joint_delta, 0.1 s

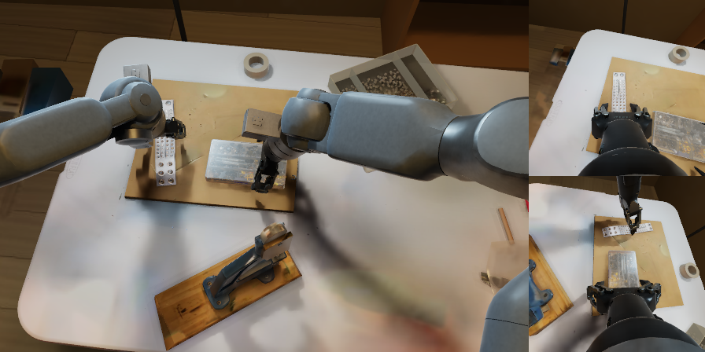R joints -139 -76 76 77 73 -22 -21, 564 25 37, 18 33 -93, 98 -7 17, 103. L joints 150 52 -94 -78 -146 23 -48, 626 232 26, 34 5 -94, 16 -99 0, 66. Camera 121 -19 925, 43 2 -90, 5 -100 0

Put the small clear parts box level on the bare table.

R493498500495497504501501 L499506508505500496505499
